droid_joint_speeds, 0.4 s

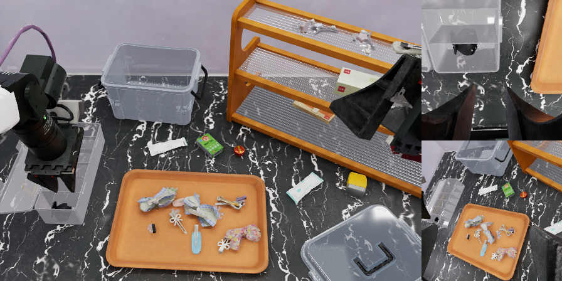R joints 5 47 63 -30 -21 27, 261 -205 362, 88 43 -21, 28 -82 -49, 92. L joints -6 94 75 -59 0 -4, 302 268 120, 21 -3 -98, -3 -100 2, 29. Camera -115 -3 734, 65 0 -76, 1 -100 0

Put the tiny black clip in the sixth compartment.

[0.00, 0.00, 0.00, 0.00, 0.00, 0.00, 0.00, -0.44, 0.14, 0.05, -0.02, -0.09, -0.61, 0.68]
